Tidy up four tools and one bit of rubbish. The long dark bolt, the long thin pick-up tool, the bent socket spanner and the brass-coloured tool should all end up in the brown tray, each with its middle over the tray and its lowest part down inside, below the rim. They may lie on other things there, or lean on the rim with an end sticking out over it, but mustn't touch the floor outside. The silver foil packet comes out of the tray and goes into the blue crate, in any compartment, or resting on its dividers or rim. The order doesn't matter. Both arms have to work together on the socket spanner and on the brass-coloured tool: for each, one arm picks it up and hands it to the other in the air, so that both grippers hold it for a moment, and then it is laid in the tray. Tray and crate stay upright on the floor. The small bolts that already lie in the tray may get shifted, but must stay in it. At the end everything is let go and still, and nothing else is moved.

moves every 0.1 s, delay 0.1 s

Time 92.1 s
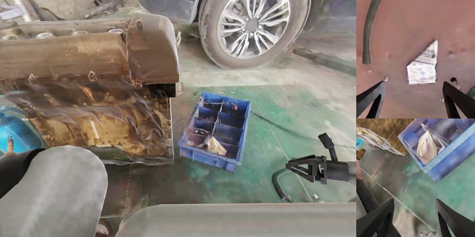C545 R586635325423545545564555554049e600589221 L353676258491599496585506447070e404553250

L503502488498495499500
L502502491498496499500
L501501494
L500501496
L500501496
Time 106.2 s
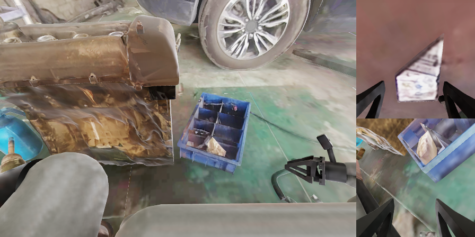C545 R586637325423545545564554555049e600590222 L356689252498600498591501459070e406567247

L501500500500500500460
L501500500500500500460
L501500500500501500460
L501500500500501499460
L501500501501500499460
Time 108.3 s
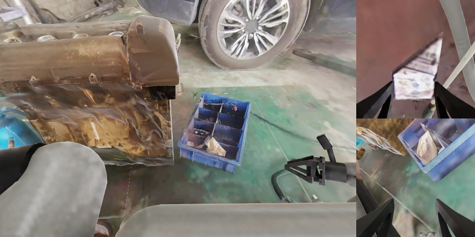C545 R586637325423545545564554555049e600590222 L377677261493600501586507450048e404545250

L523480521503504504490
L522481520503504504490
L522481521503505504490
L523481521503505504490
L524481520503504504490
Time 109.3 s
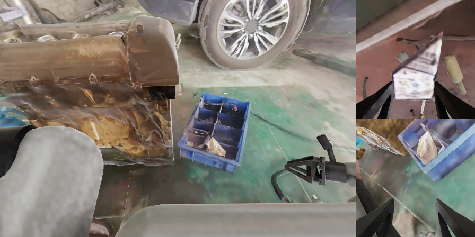C545 R586637325423545545564554555049e600590222 L406662280482598512573521435048e404536251

L526486524502510502490
L527488524502511502490
L527488525503513501490
L526488526502514501490
L525489527501515501490
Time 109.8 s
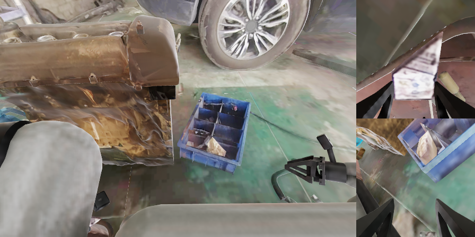C545 R586637325423545545564554555049e600590222 L418658289482597517557524422048e404537252

L526490529501516500490
L526490528501517500490
L526491527501518500490
L526491528501518500490
L526492527501517500490
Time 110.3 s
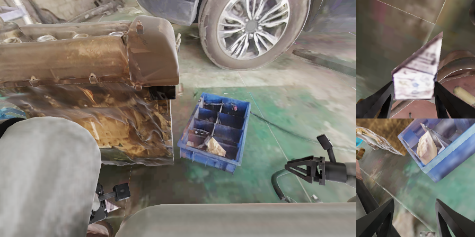C545 R586637325423545545564554555049e600590222 L433655303488597523527525407048e405542254

L527492527501516500490
L528493525500514500490e506505513
L529493523500513500490e507504515
L528491528501513500490
L528489531502512500490
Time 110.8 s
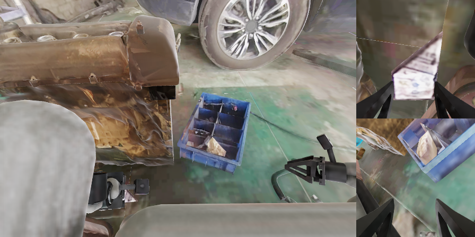C545 R586637325423545545564554555049e600590222 L447653313494597525505525403048e407547259

L529494522500510500490
L530496517499509500490
L531495519500508500490
L530496519500506501490
L531497518500505501490
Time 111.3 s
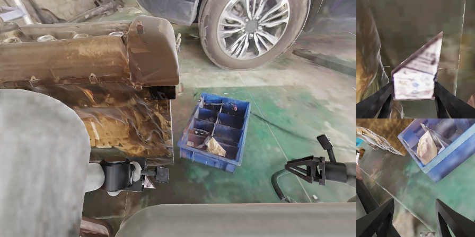C545 R586637325423545545564554555049e600590222 L462652322497597525491524403048e411554267

L533496517500505500490
L533496517500505500490
L532496517500505500490
L532497516500505500490
L532496516500505501490
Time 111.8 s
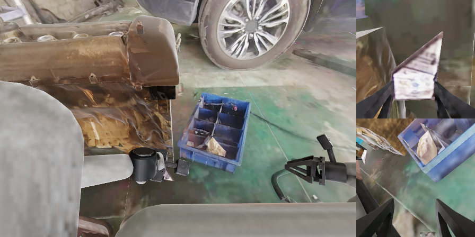C545 R586637325423545545564554555049e600590222 L479651330500597524483524404048e419562276

L532497516500504501490
L533496517500504500490
L533496517500505500490
L532496516500505500490
L533496516499505500490
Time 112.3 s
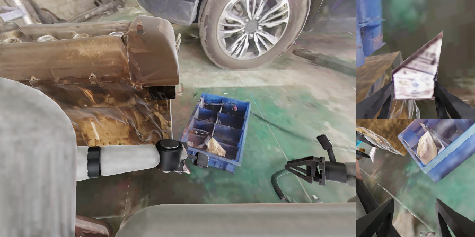C545 R586637325423545545564554555049e600590222 L496651337501597524476523406048e430567286

L533497516499505501490e526500520
L534496517500506500490
L535495515500506500490
L534497514499505500490
L534496516500505500490
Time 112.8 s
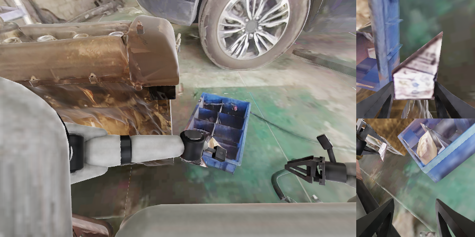C545 R586637325423545545564554555049e600590222 L512652344502598522469521407048e444569294

L534495517500506500490
L534495517500506500490
L531495516500505500490
L526495513500504500490
L520496511500503500490
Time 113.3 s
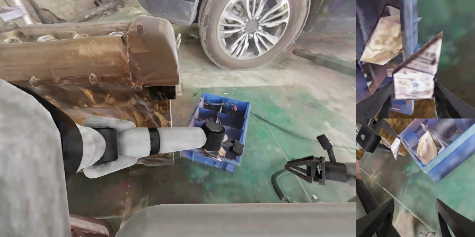C545 R586637325423545545564554555049e600590222 L528651351504598521462521410048e456571299

L510496507
L508497506500502501490
L508498506
L509497507500502500490
L509496506
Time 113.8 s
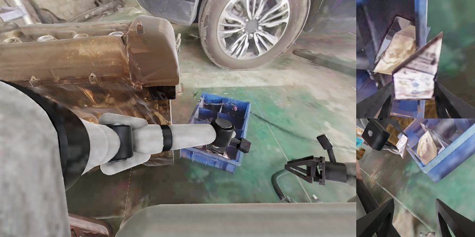C545 R586637325423545545564554555049e600590222 L534651354505598521459521411048e463571300

L505498504499502500490
L505498504
L505498504
L505498504
L503498502
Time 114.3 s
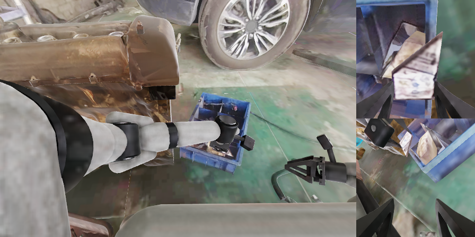C545 R586637325423545545564554555049e600590222 L538650356505598521458521412048e466570301

L500499502
L498499502
L498499502
L498498501
L498498501
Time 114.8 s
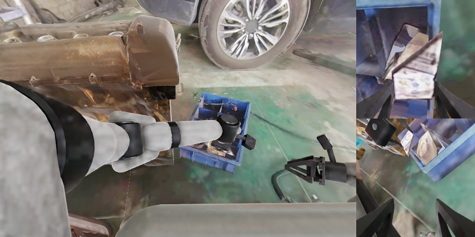C545 R586637325423545545564554555049e600590222 L538650356505598521458521412048e467570301

L498499501
hold
hold
hold
L500504501
L500510502499499501490
